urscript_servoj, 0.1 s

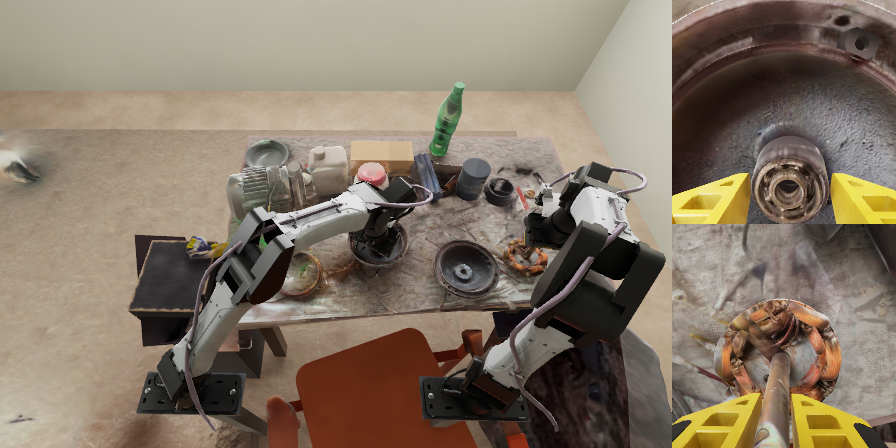R joints -31 100 74 -51 -3 -21, 320 -471 100, 23 -7 -97, -17 -98 3, 14. L joints -51 138 116 -54 -6 -20, 347 -107 41, 24 -13 -96, -49 -87 0, 39. Camera -128 -23 835, 56 2 -83, 2 -100 -1
servoj([-0.5460, 1.7391, 1.2880, -0.8827, -0.0584, -0.3652]) # right
rq_move(217) # right
servoj([-0.8870, 2.4003, 2.0299, -0.9409, -0.0996, -0.3575]) # left
rq_move(149) # left

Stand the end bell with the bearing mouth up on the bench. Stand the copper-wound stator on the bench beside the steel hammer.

servoj([-0.5477, 1.7063, 1.3224, -0.8768, -0.0909, -0.3762]) # right
rq_move(255) # right
servoj([-0.8946, 2.3703, 2.0481, -0.8948, -0.1144, -0.3686]) # left
rq_move(255) # left
